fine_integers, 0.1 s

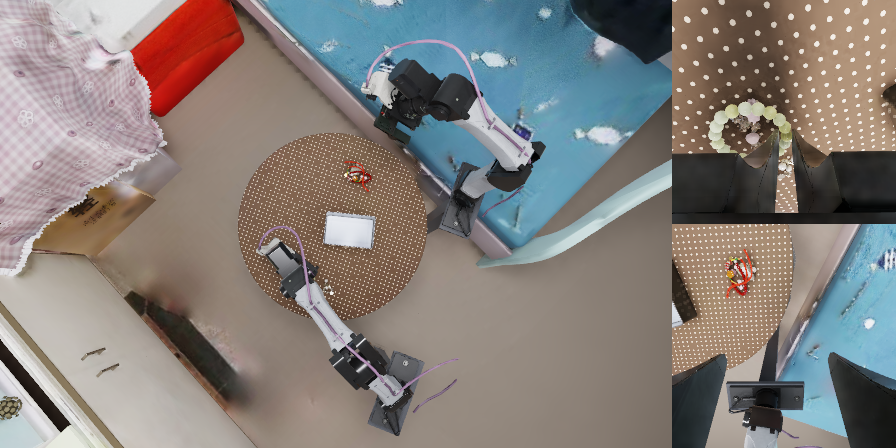R 279 -354 307, 48 2 -88, 1 -100 -1, 87. L 369 78 33, 15 -19 -97, -32 -94 13, 11. Camera 272 69 1405, 5 -11 -99, -93 -36 -1
27932,-35373,30693,-30285,-54,-7766,8700,36870,7758,3265,29301,-4664,2610,1071

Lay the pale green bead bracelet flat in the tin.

27935,-35368,30707,-30282,-55,-7776,8700,37456,7509,6209,28904,-4649,3618,0
